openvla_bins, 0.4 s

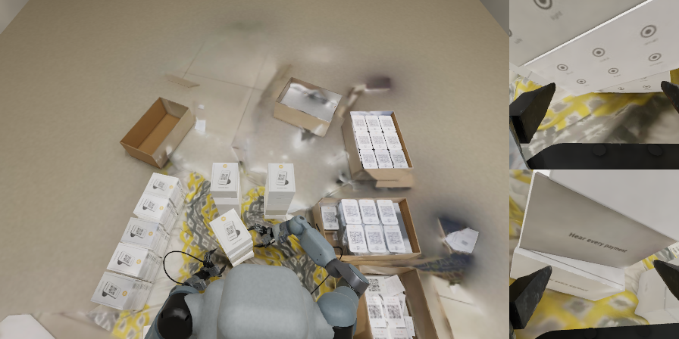R -27 387 1338, -85 34 40, -43 -89 -17, 101. L -176 468 1292, 51 -34 79, 46 88 7, 101. Camera 1499, 1 -48 -88

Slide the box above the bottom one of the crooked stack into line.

115 135 124 128 126 124 255 139 124 130 128 126 125 255
